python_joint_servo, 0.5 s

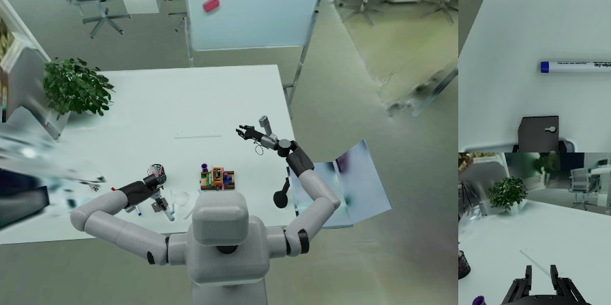R joints 53 47 -62 -73 70 4 30, 623 -104 262, 60 79 -15, 77 -61 -16, 26. L joints -95 65 131 -101 133 -47 29, 328 344 12, 0 -1 -100, 87 49 0, 60. Camera -170 4 1345, 51 -3 -86, -6 -100 0
right.servo_j([0.931, 0.815, -1.074, -1.273, 1.225, 0.070, 0.519])
right.gripper.move(0.026)
left.servo_j([-1.665, 1.141, 2.293, -1.760, 2.326, -0.823, 0.506])
left.gripper.move(0.060)

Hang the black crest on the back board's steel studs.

right.servo_j([0.949, 0.814, -1.085, -1.264, 1.186, 0.068, 0.537])
right.gripper.move(0.027)
left.servo_j([-1.700, 1.162, 2.297, -1.788, 2.341, -0.845, 0.531])
left.gripper.move(0.018)
